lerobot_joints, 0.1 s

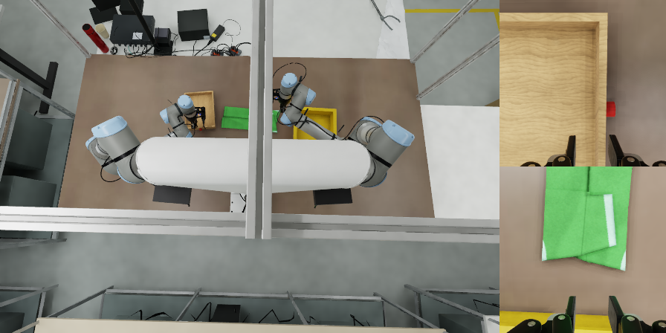R joints 46 -51 99 -103 120 -33, 504 -186 192, -2 0 -100, 100 -3 -2, 33. L joints -44 -102 -102 -102 -118 28, 439 379 73, -2 0 -100, -100 -9 2, 34. Camera -196 13 1655, 21 0 -98, 1 -100 0
{"right_j1.pos": 46.2, "right_j2.pos": -50.6, "right_j3.pos": 99.1, "right_j4.pos": -102.9, "right_j5.pos": 120.5, "right_j6.pos": -32.8, "right_grip.pos": 38, "left_j1.pos": -44.5, "left_j2.pos": -102.5, "left_j3.pos": -101.9, "left_j4.pos": -102.2, "left_j5.pos": -118.2, "left_j6.pos": 27.9, "left_grip.pos": 38}

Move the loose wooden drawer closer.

{"right_j1.pos": 46.0, "right_j2.pos": -51.2, "right_j3.pos": 99.8, "right_j4.pos": -102.8, "right_j5.pos": 120.0, "right_j6.pos": -32.9, "right_grip.pos": 38, "left_j1.pos": -44.1, "left_j2.pos": -101.8, "left_j3.pos": -102.4, "left_j4.pos": -102.4, "left_j5.pos": -117.5, "left_j6.pos": 27.6, "left_grip.pos": 39}
